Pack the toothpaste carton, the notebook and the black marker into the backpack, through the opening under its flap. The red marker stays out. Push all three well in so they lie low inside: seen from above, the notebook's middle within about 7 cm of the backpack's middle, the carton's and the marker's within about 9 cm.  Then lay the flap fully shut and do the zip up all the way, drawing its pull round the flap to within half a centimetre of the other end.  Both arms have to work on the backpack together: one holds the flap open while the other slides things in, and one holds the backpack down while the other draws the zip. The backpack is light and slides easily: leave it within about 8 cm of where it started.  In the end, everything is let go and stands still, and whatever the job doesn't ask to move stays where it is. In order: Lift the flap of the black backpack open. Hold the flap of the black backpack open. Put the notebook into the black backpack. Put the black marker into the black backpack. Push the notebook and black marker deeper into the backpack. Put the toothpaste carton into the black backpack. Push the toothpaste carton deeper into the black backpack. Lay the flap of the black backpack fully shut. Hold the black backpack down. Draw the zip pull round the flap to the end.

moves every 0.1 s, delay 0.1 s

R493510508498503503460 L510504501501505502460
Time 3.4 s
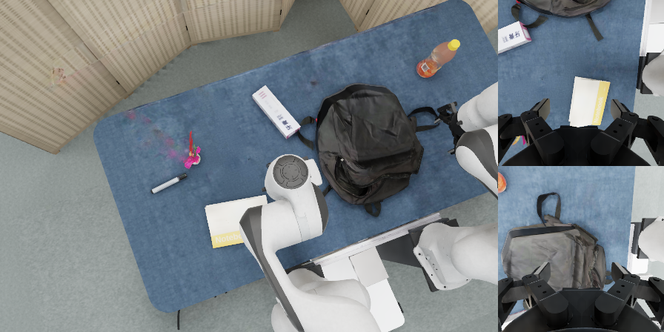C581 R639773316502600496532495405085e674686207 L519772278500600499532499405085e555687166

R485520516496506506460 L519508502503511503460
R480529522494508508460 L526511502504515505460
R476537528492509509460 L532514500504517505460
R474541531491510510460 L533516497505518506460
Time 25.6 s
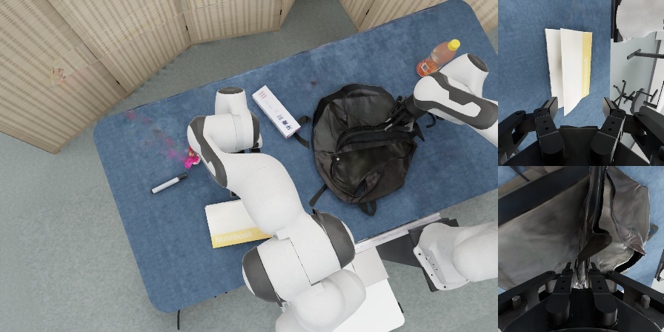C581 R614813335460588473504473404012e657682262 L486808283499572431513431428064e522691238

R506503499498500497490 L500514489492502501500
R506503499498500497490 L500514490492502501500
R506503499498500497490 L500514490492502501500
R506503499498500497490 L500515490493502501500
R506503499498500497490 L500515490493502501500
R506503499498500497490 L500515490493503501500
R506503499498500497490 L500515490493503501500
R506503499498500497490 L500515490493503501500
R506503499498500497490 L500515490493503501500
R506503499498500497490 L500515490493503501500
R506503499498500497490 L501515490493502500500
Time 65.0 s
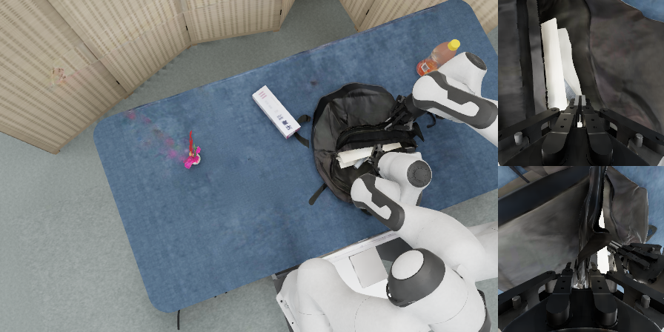C581 R614813336461588473503471404012e656682263 L605835312494595529515530406001e590695219

R506502497 L500501514505499499499
R506502497 L500500515505499499499
R506502497 L499500517505499499499
R506502497 L499500517505500500499
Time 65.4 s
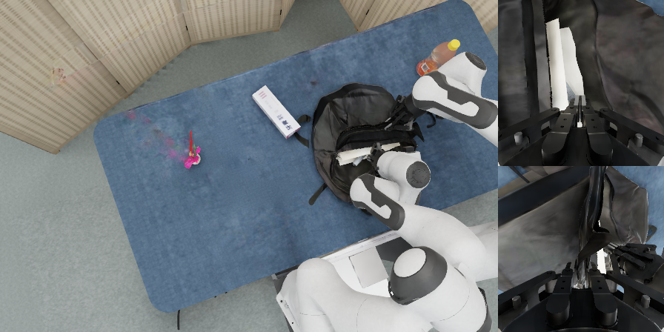C581 R614813336461588472503471404012e656682263 L605835313494595532515532407001e591696220

R506502497 L499499515504500500499
R506502497 L500499512504500499499
R506502497 L501500510503499499499
R506502497 L501499508
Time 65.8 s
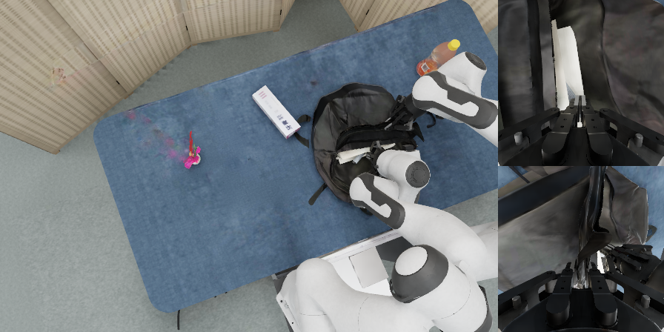C581 R614813336461588472503471404012e656682263 L604835315493594534515534407001e592697221

R506502497 L501499508
R506502497 L501499507
R506502497 L501499507
R506502497 L501499507
R506502497 L501499507
R506502497 L501499507
R506502497 L501499507
R506502497 L501499505
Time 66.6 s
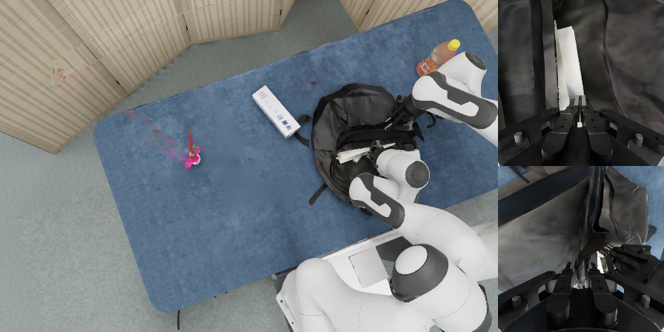C581 R614813336461588472503471404012e656682263 L604835316494593535515535408001e592697221

R506502497 L501500503
R506502497
R506502497
R506502497
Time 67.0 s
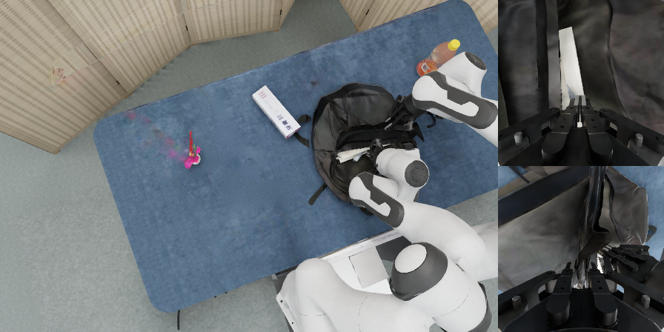C581 R614813336461588472503471404012e656682263 L604835317494593536516536408001e592697221

R506502497
R506502497
R506502497 L504492488494500499499
R506502497 L507484477488500498499
R506502497 L507473466484501497499
R506502497 L509463457483501495499
R506502497 L501453452485502495499
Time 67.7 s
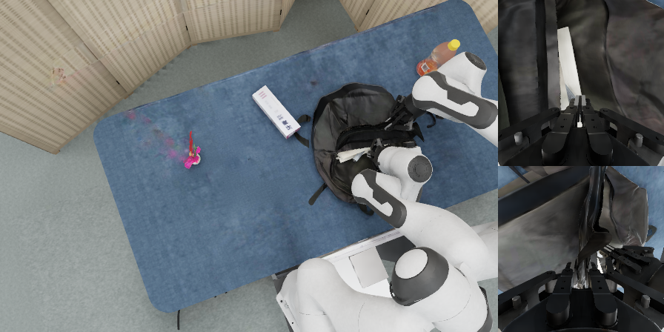C581 R614813336461588472503471404012e656682263 L605831315493596528516529406001e589694217

R506502497 L495453452488502495499
R506502497 L489466450488502495499
R506502497 L479475447487504495499
R506502497 L469481446486506496499
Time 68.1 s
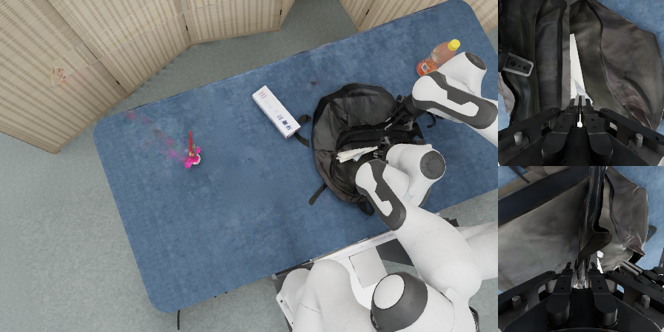C581 R614813336461588472503471404012e656682263 L604814311494596526515526405001e577686208

R506502497 L459485453486509499540e471488460
R506502497 L451486460486513501540e489495456
R506502497 L452488468487513501540e500500459
R506502497 L447493479490513503540
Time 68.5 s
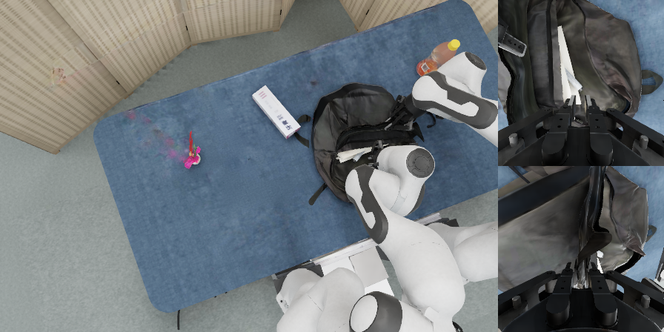C581 R614813336461588472503471404012e656682263 L594807305500599517508517402026e569682201

R506502497 L446499486491513505540
R506502497 L445505487490514505540e506502496
R506502497 L457511484489511503537e508503501
R506502497 L457515488488510502526
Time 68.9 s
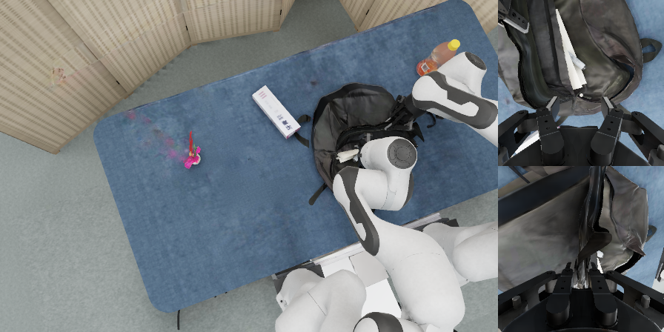C581 R614813336461588472503471404012e656682263 L581802308498599515495515401071e570682197

R506502497 L457514493488511501514
R506502497 L456513498487513501500e492497527
R506502497 L464514496488511500500e491497526
R506502497 L464517499487512499500
